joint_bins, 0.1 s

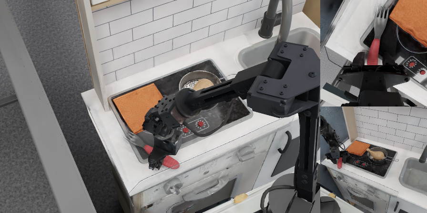R joints 35 14 37 1 38 174, 221 158 16, 1 0 -100, 64 -77 0, 39. Camera -158 331 766, 53 -24 -81, -41 -91 0

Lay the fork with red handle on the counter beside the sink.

128 127 128 128 128 128 0
